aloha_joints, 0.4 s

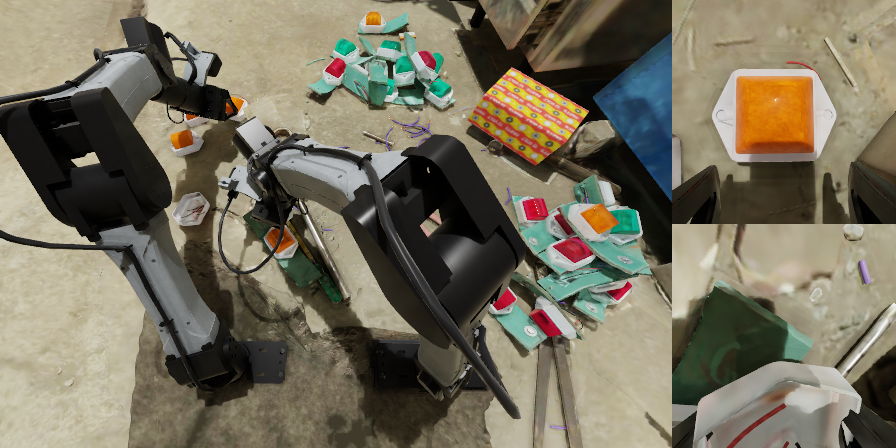R joints 43 117 79 -34 -11 -30, 303 139 31, 9 35 -93, 97 -26 0, 56. L joints 16 136 113 -38 22 26, 564 283 65, 54 -24 -81, -29 -95 9, 63. Camera 62 -2 563, 37 0 -93, 1 -100 1
[0.285, 2.368, 1.969, -0.669, 0.390, 0.449, 0.65, 0.753, 2.037, 1.377, -0.596, -0.190, -0.528, 0.57]

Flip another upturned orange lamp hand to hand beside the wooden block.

[0.352, 2.266, 1.898, -0.828, 0.544, 0.277, 0.65, 0.746, 1.970, 1.410, -0.656, -0.275, -0.497, 0.16]
